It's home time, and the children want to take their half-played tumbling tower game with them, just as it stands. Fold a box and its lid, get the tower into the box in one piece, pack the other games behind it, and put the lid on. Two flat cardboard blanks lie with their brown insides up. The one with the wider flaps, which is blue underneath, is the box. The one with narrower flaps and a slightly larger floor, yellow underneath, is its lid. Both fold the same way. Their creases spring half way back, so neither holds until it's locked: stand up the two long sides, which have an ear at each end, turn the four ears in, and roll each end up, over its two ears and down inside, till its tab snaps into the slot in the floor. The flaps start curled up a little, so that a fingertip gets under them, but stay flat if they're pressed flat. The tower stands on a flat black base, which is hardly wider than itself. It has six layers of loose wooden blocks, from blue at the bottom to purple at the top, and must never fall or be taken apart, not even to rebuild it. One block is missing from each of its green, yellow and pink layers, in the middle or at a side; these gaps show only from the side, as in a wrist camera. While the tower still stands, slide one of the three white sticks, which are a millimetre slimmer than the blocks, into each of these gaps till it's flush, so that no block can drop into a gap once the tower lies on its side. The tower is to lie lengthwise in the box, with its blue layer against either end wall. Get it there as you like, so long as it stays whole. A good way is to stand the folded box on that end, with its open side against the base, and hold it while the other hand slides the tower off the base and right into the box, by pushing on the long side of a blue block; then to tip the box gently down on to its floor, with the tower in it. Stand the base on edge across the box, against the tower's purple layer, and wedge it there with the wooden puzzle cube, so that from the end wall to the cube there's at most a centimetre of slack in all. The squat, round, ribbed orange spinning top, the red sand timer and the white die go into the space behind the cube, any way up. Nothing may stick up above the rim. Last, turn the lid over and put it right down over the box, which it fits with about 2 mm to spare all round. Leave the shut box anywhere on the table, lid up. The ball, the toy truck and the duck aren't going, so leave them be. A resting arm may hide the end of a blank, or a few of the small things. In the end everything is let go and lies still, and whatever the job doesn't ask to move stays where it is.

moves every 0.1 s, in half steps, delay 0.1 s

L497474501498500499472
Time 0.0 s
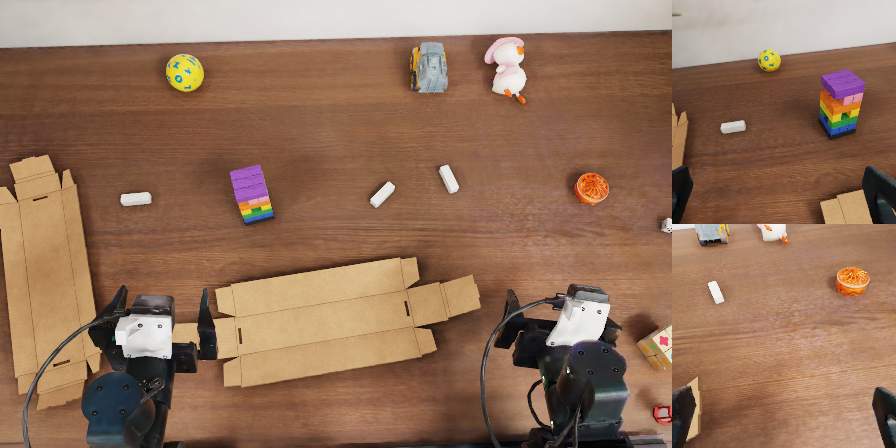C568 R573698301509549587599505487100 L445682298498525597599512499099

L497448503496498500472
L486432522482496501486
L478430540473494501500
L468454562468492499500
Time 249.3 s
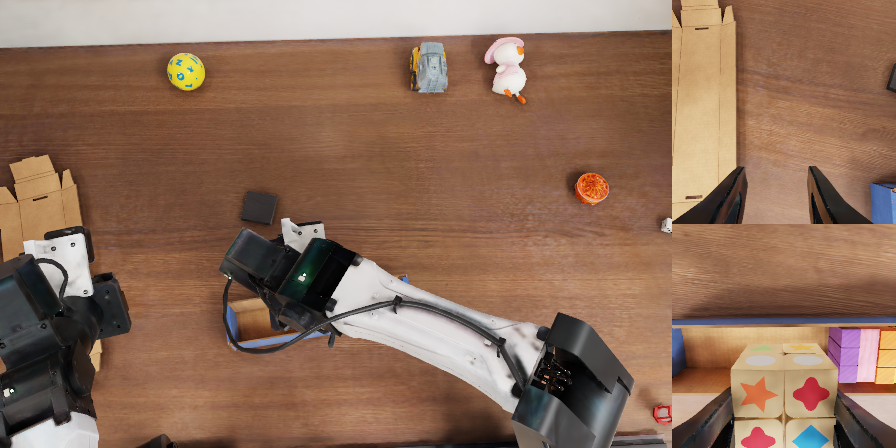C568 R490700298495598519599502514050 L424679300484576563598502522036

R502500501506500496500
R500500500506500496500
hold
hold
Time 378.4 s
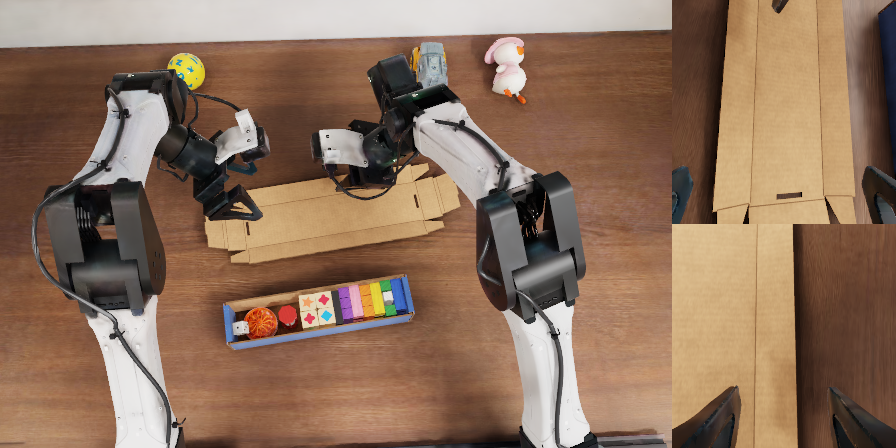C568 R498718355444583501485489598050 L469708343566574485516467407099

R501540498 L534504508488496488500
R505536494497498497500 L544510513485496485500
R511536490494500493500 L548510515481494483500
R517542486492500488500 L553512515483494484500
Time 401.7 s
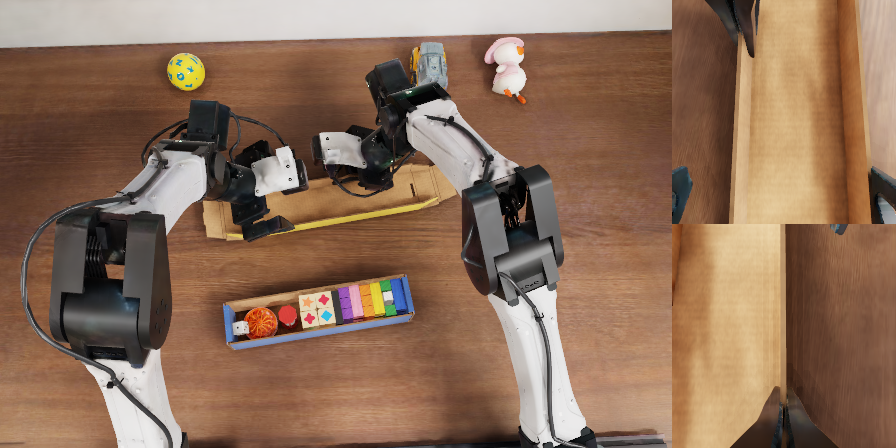C568 R498724356442581492483498599003 L480717345558580517518507402100

R538604453482498468498 L504520491489498491500
R538604453482498468498 L504520491488498492500
R540604454482498468498 L504518491490500493500
R540604454482498468498 L505514489491500496500
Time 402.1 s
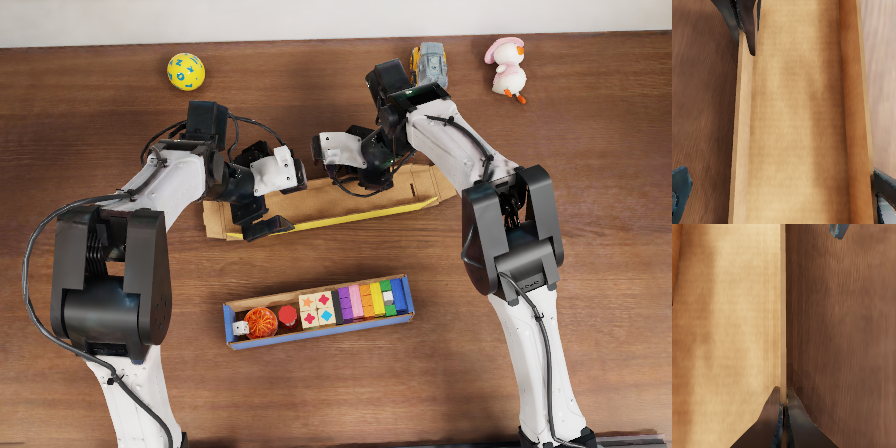C568 R498724356442581492483498599003 L480718345560579515519505402100

R540604454482498468498 L504508491495500498500
R540604454482498468498 L503504493
R540604454482498468498 L503502493
R538604453482498468498 L503502493
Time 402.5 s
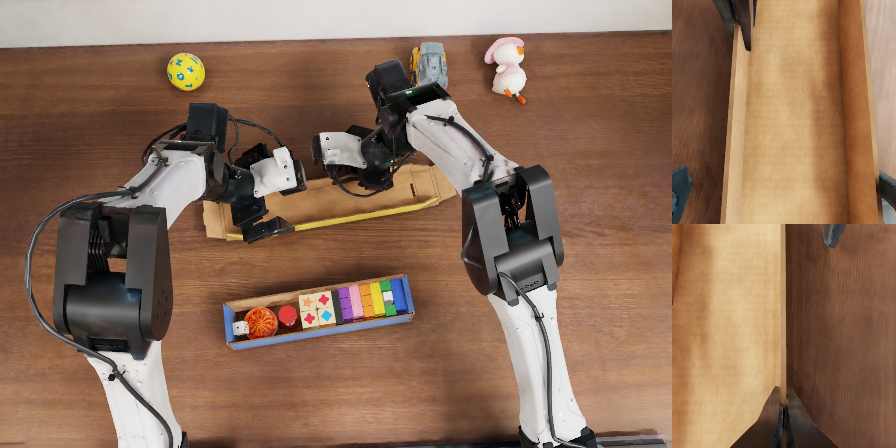C568 R498724356442581492483498599003 L480719345560579514519503402100

R538604453482498468498 L503502493
R540604454482498468498 L503502493
R540604454482498466498 L503502493
R540604454482498468498 L502502495
R540604454482500468498 L502502495
R540604454482500468498 L502502495
R540604454482498466498 L502500495
R540604454482498468498 L502500495
R540604454482500468498 L502502495
R540604454482500468498 L503500497
R540604454482498466498 L502502496
R540604454482500468498 L502502496
R541604457482500468498 L502502496
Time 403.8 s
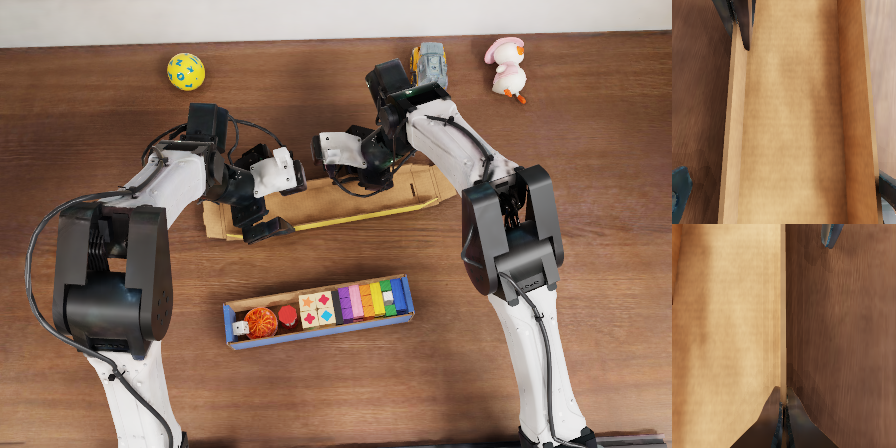C568 R498724356442581492483498599003 L480720344560579514519502402100

R542602460484500467498 L487502494500500500492
R542602464486500468498 L473502492499500502492
R543600467486500468498 L457504489500500504489
R544600469487502466498 L446504494504500506492
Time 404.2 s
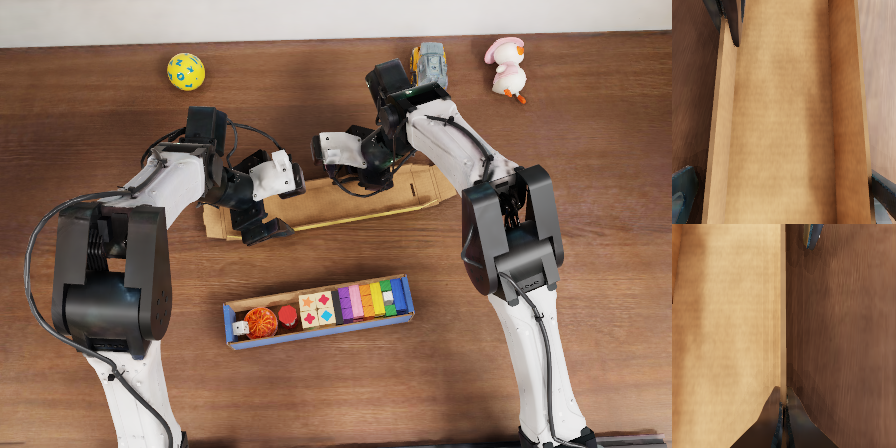C568 R498724356442581492483498599003 L479720342561578511519499402091

R543598471489500466498 L454500499508502508500
R544598469489500466498 L458498501509502510500
R544600469487500466498 L461498500509502510500
R544598469487500466498 L458500501508502512500
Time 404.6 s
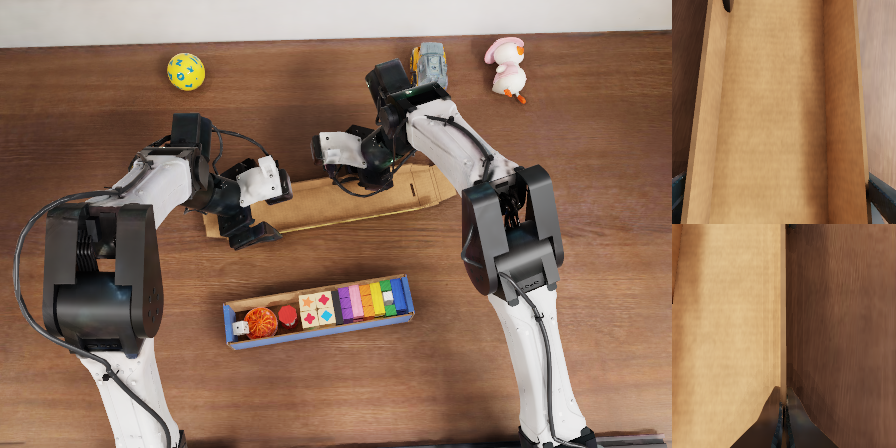C568 R498724356442581492483498599003 L474722340561578510520497402085

R544598469489500466498 L461496504508502512500
R543598471489500466498 L462500503509500515500
R544598469489500466498 L462502503508500517500
R545600467487500466498 L460506497505498518500
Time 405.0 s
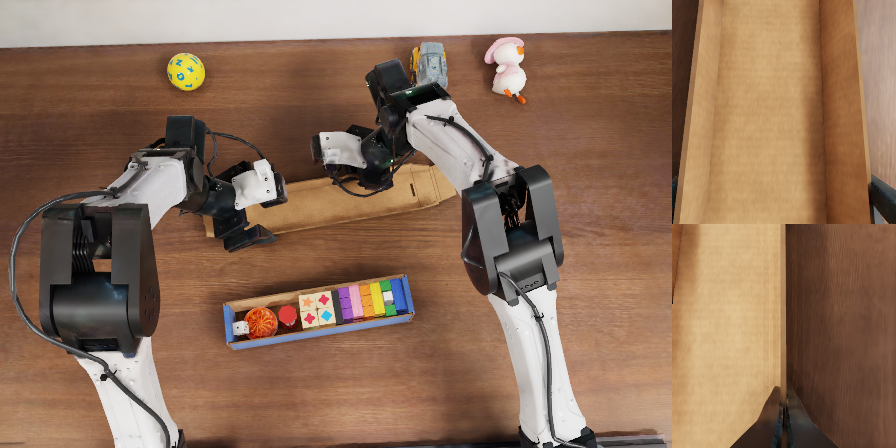C568 R498724356442581492483498599003 L473722339561578510518499402085

R545600467487500466498 L456508496504498519500
R544598469489500466498 L455508493504496521500
R544598469489500466498 L459508495503496519500
R545600467487500466498 L458506497503496519500
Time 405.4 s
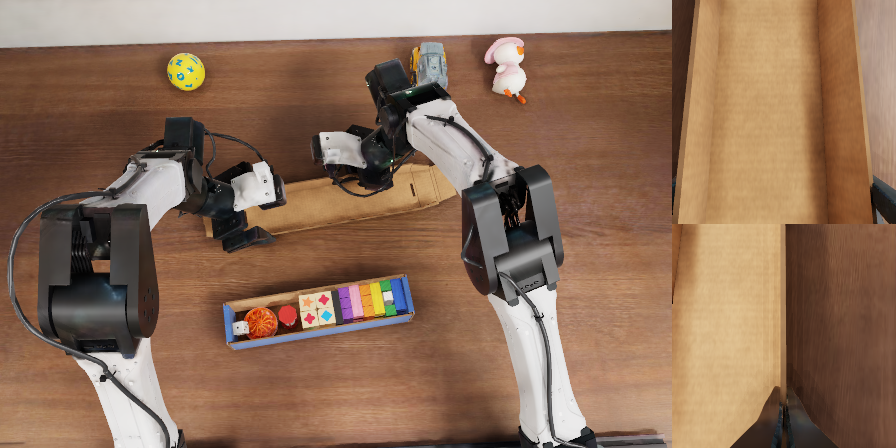C568 R498724356442581492483498599003 L472722339561578511517500401085

R545600467487500466498 L460506497503496519500
R544598469489500466498 L460506497503496519500
R544600469489500466498 L460506497501494518500
R545600467487500466498 L460506497501494518500
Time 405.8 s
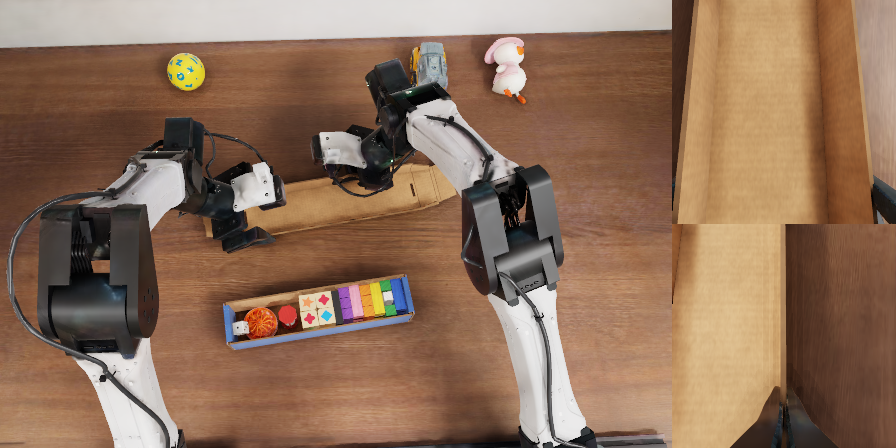C568 R498724356442581492483498599003 L472723339561579511516501401085

R545600467487500466498 L463506499501496518500
R544600469487500466498 L476506500500498515500
R544598469489500466498 L481506503501498513500
R543598471489500466498 L483506503501498512500
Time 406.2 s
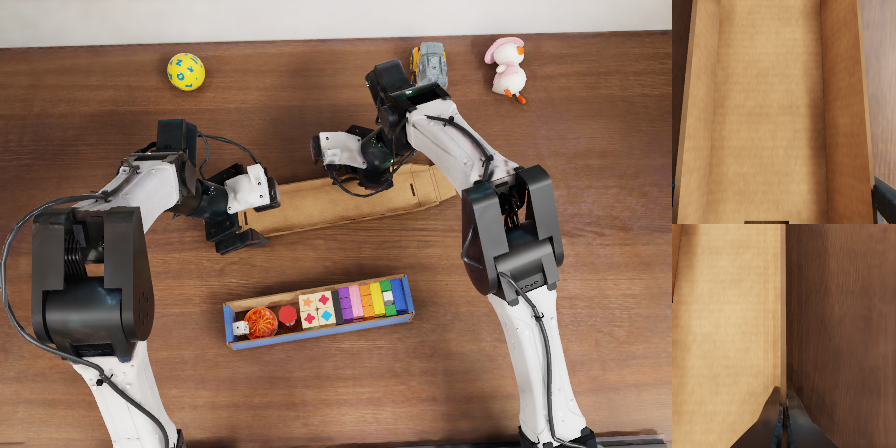C568 R498724356442581492483498599003 L469723339558581512518502402085

R544598469487500466498 L488506503500498509500
R544600469487500466498 L490504502499498506500
R543598471489500466498 L493504501
R543598471489500466498 L492504503
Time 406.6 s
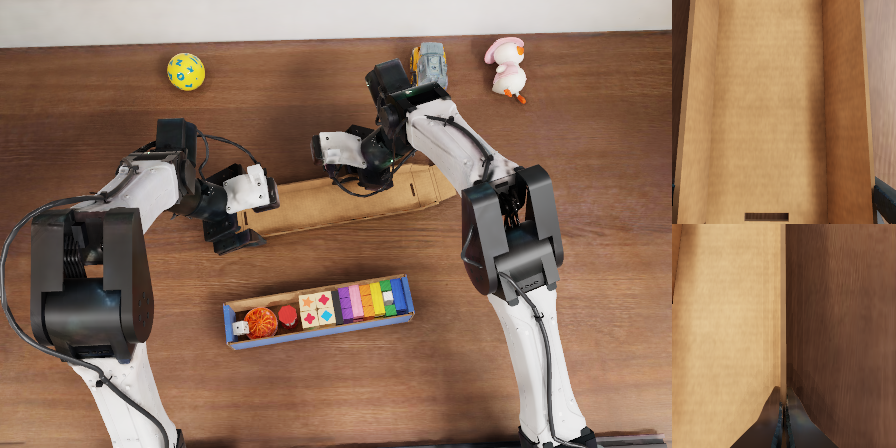C568 R498724356442581492483498599003 L468723339556582512518502402085

R544598469489500466498 L492504503500500504495
R544598469489500466498 L494504504500500504495
R544600469487502466498 L494504504501500503494
R544600469487502466498 L494504504501500503494
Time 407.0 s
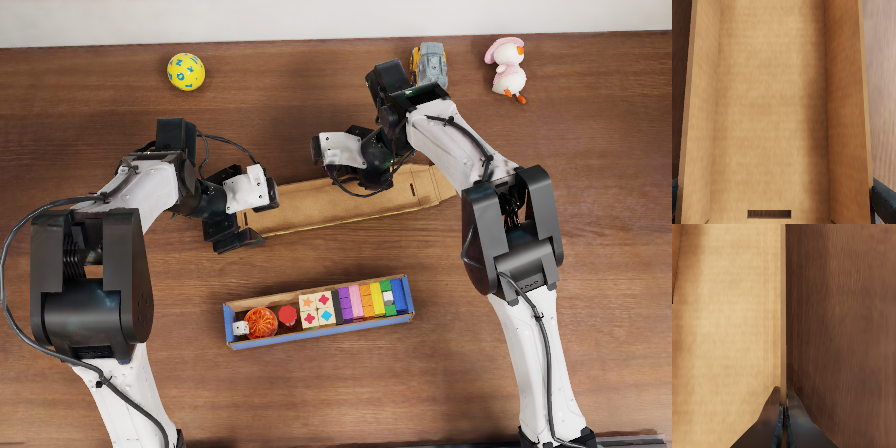C568 R498724356442581492483498598003 L468723339555582512518502402081

R544600469487502466498 L495504502501500503494
R546600470487502466498 L497504503501500503494
R546598470487502466498 L497504503501500503494
R545600472487504466498 L497504501501500503494
